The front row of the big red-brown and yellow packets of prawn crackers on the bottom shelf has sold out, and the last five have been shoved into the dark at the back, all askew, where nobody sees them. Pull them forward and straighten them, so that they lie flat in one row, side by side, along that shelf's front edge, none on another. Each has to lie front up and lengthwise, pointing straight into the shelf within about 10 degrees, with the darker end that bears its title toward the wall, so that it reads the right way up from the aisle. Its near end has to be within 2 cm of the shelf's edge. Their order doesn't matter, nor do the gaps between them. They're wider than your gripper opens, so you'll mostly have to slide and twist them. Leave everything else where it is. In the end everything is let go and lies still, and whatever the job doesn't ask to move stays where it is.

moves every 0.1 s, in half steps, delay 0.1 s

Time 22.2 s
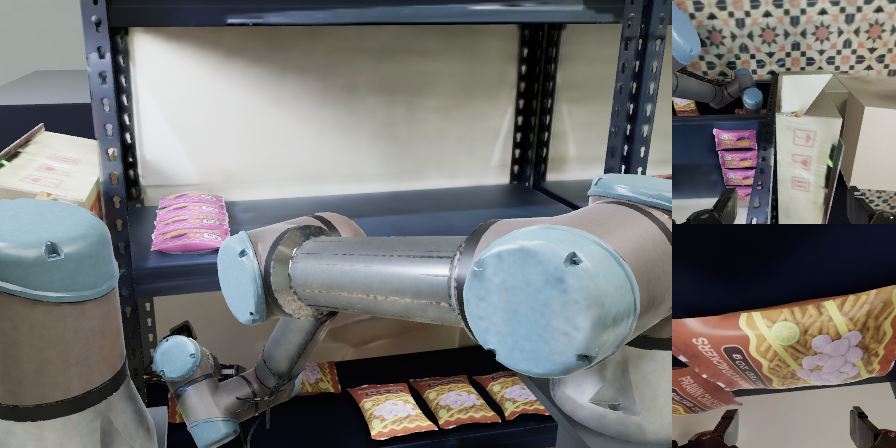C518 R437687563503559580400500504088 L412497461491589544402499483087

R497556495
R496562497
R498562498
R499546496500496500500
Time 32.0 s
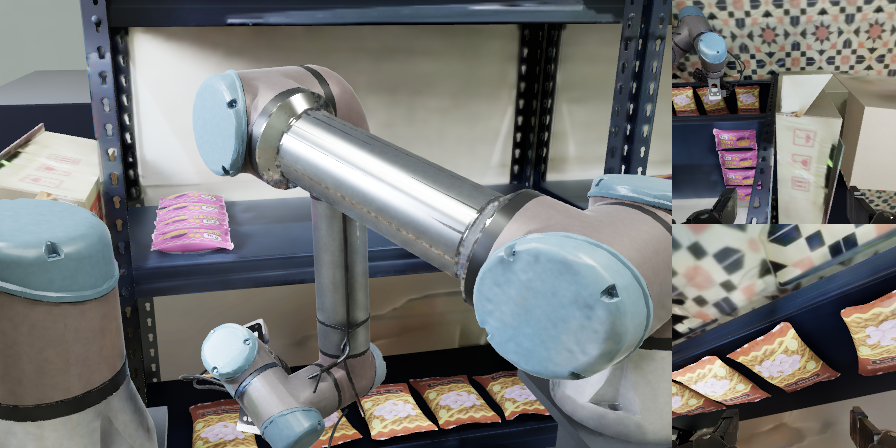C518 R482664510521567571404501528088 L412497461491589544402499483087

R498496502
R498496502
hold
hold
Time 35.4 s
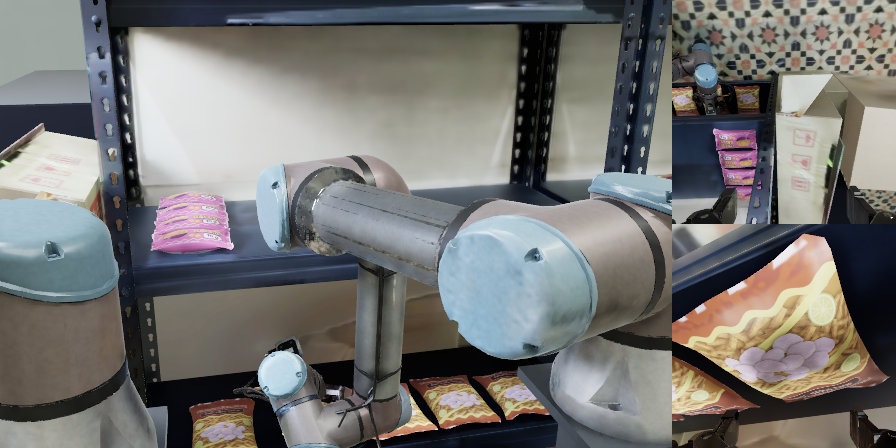C518 R493688546516561577402500521088 L412497461491589544402499483087

R498566500
R498550500500502500500
R498536500500506500500
R498522502500518500500
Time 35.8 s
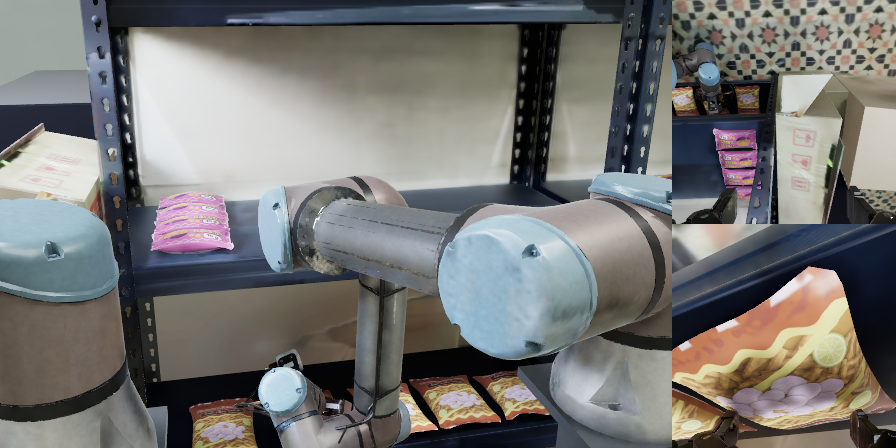C518 R493696546516561577402500521088 L412497461491589544402499483087

R496512501498530500500
R496510499498532500500
R496508497498532500500
R497504495498522498500
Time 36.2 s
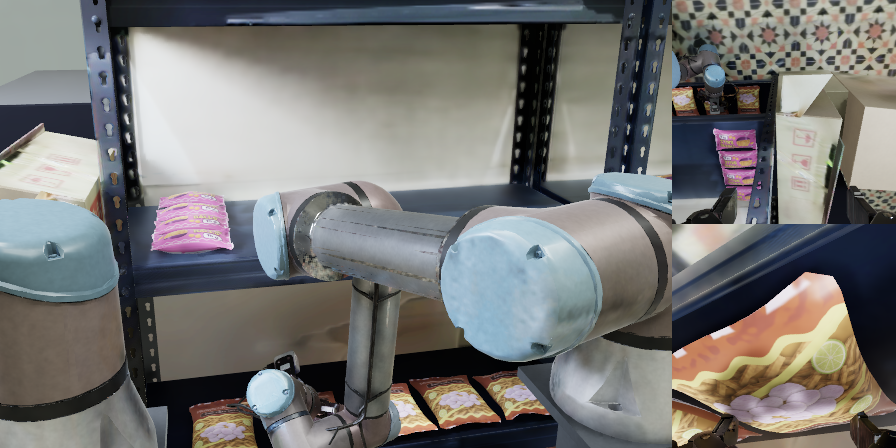C518 R492697547524561576405499531088 L412497461491589544402499483087

R499500496498514498500
R499468496498508498500
R499438496
R495404481498500500500
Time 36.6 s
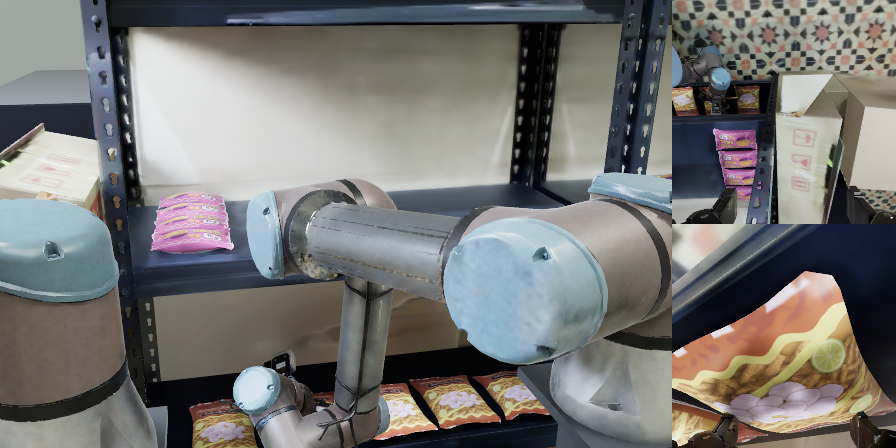C518 R492696546530561573407500538088 L412497461491589544402499483087

R489378468498498502500
R479378432496494501500
R470384400495492503500
R463392366493488503500
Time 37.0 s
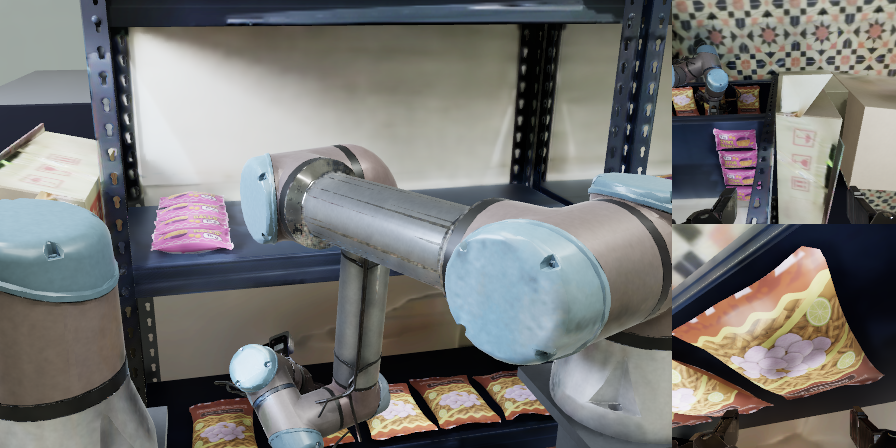C518 R492684542530562573407501537088 L412497461491589544402499483087

R457396341491486505500
R458404337491486503500
R459410341491486503500
R467428371493488503500
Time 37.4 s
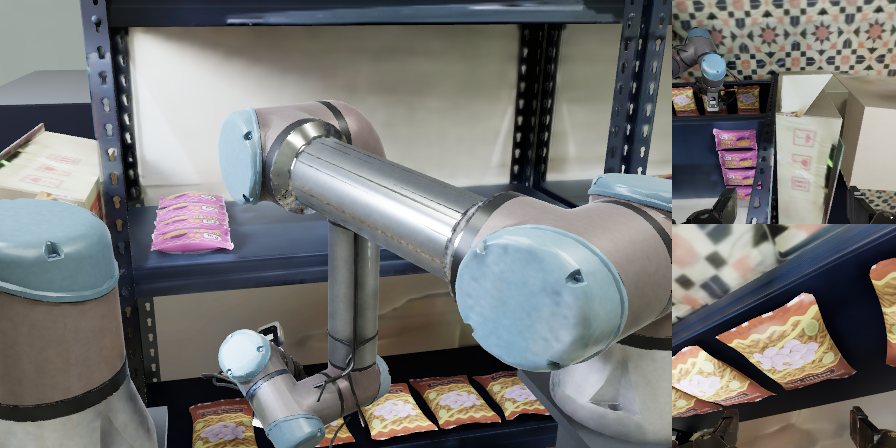C518 R487672525525565572405501532088 L412497461491589544402499483087

R474442400495490503500
R482462436498494502500
R488476462
R491486480
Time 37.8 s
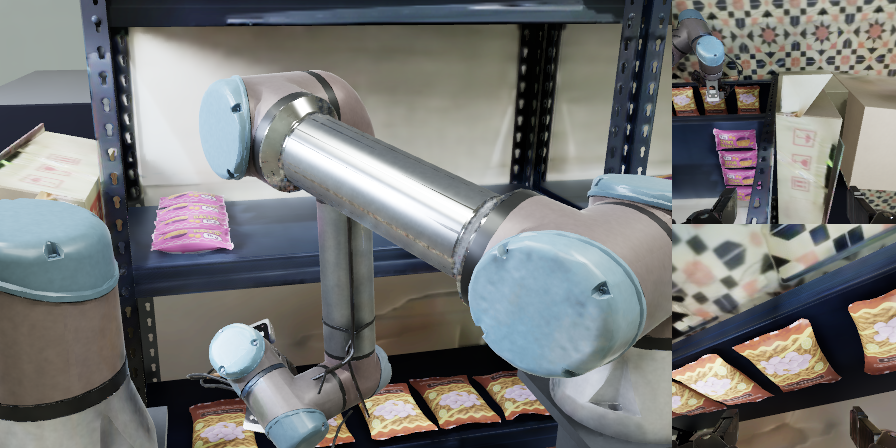C518 R484665512521567571404501528088 L412497461491589544402499483087

R493490491
R496494497
R496494499
R498496500
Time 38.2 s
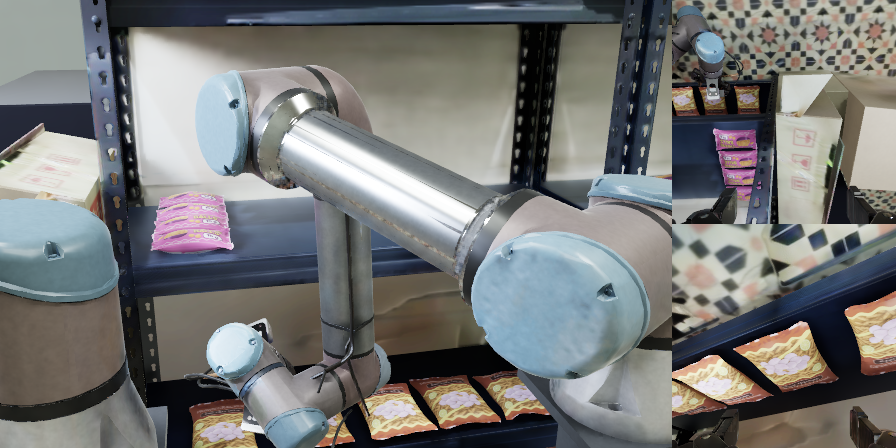C518 R483664510521567571404500528088 L412497461491589544402499483087

hold
hold
hold
hold
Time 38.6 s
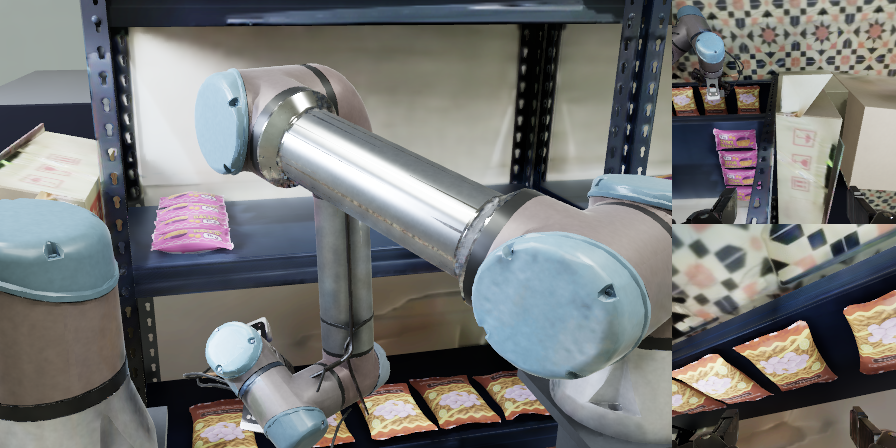C518 R483663510521567571404500528088 L412497461491589544402499483087

hold
hold
hold
hold
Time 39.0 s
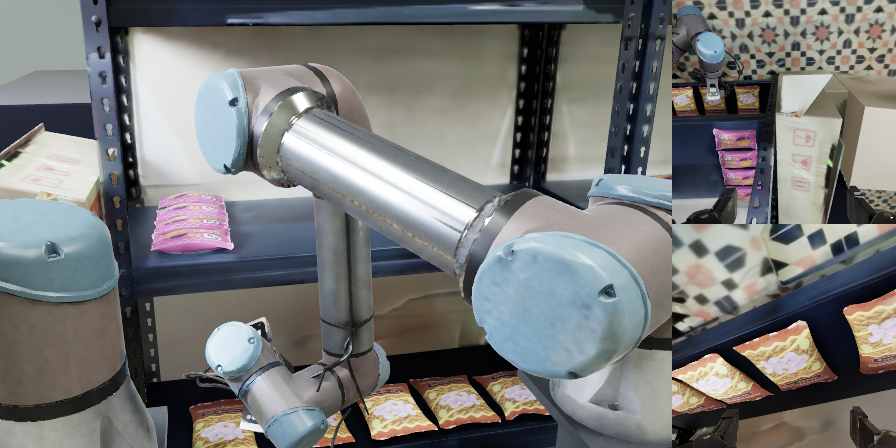C518 R483663510521567571404500528088 L412497461491589544402499483087

hold
hold
hold
hold
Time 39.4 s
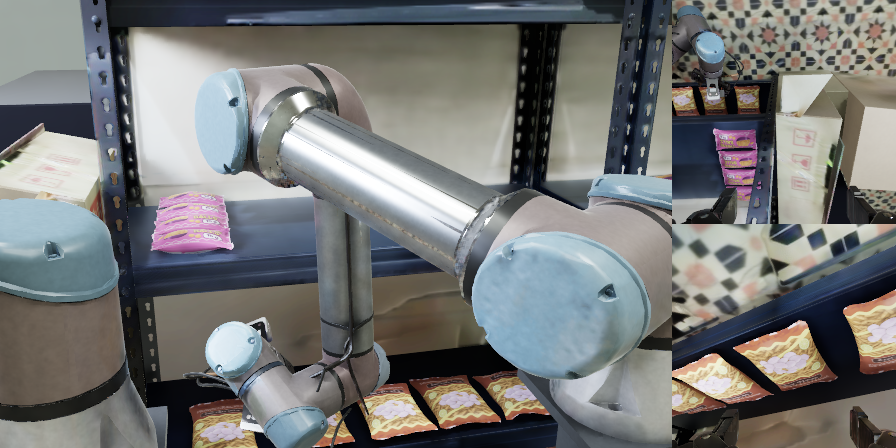C518 R483663510521567571404500528088 L412497461491589544402499483087

hold
hold
hold
hold
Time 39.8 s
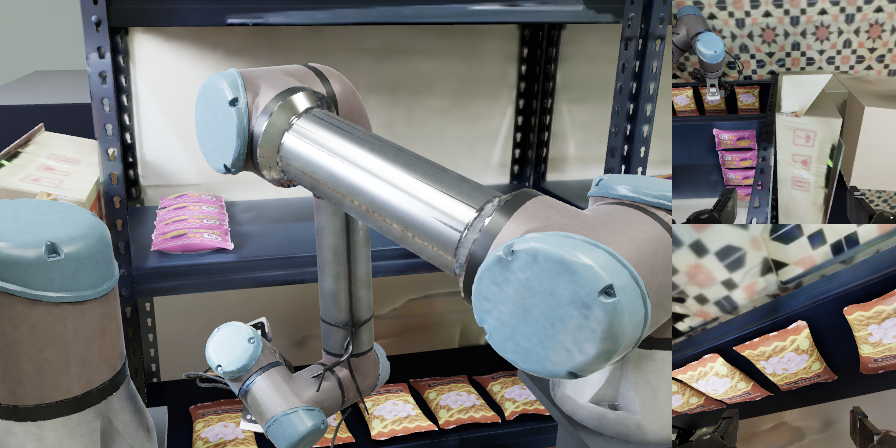C518 R483663510521567571404500528088 L412497461491589544402499483087

done
